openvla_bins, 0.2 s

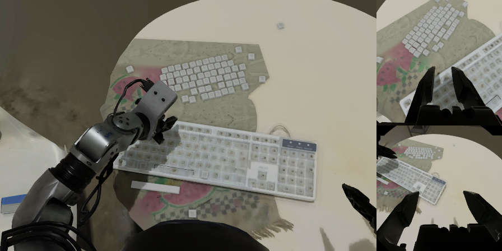R 295 88 514, -29 -45 85, 94 -30 16, 82. L -42 -23 703, 48 -21 85, 71 66 -24, 29. Camera 699, 0 -38 -92

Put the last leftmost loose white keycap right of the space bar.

128 128 128 128 128 128 255 145 114 139 125 111 76 95
